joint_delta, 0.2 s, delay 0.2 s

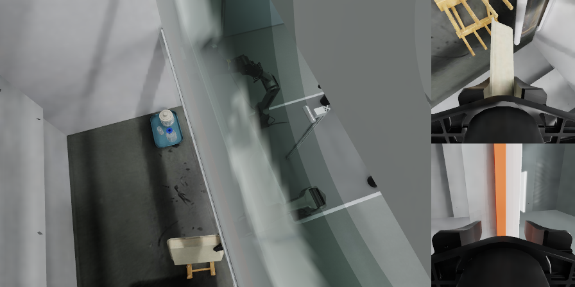R joints -1 86 -125 1 34 90, 388 -305 560, 98 -2 21, -21 0 98, 66. L joints -1 100 -100 17 37 19, 517 325 247, 86 16 -49, 16 82 54, 31. Camera 522 328 1325, -13 -37 -92, -94 33 0

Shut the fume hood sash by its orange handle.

R501533452501516502502 L499513550500477493493
